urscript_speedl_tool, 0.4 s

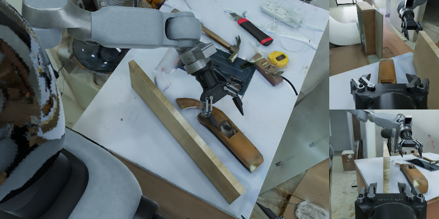R 227 866 139, -59 21 78, 80 -1 61, 52. L 194 847 386, 50 55 -67, -80 -1 -60, 87. Camera 953, 0 89 45, 100 0 0

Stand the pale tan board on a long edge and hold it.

speedl(in_tool([0.001, 0.002, -0.006, 0.00, 0.00, 0.00]), a=5) # right
rq_move(124) # right
speedl(in_tool([0.013, -0.001, -0.024, 0.00, 0.00, 0.00]), a=5) # left
rq_move(34) # left
